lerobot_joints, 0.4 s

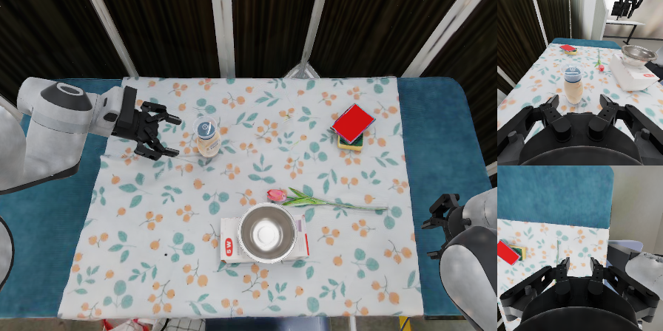R joints 9 -34 -27 -156 -18 123 37, 341 -356 236, 0 0 -100, -100 -8 0, 44. L joints 19 28 -7 -114 -59 113 90, 579 200 122, 5 -83 -56, -99 -9 5, 85. Camera 224 -1 843, 37 2 -93, 7 -100 1
{"right_j1.pos": 9.5, "right_j2.pos": -34.3, "right_j3.pos": -26.6, "right_j4.pos": -156.0, "right_j5.pos": -17.9, "right_j6.pos": 123.4, "right_j7.pos": 37.4, "right_grip.pos": 52, "left_j1.pos": 19.2, "left_j2.pos": 28.4, "left_j3.pos": -6.8, "left_j4.pos": -113.8, "left_j5.pos": -58.6, "left_j6.pos": 113.2, "left_j7.pos": 90.1, "left_grip.pos": 100}

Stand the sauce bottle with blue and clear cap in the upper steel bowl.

{"right_j1.pos": 9.5, "right_j2.pos": -34.3, "right_j3.pos": -26.6, "right_j4.pos": -156.0, "right_j5.pos": -17.9, "right_j6.pos": 123.4, "right_j7.pos": 37.4, "right_grip.pos": 52, "left_j1.pos": 20.1, "left_j2.pos": 32.9, "left_j3.pos": -8.1, "left_j4.pos": -110.5, "left_j5.pos": -61.5, "left_j6.pos": 111.8, "left_j7.pos": 94.5, "left_grip.pos": 100}
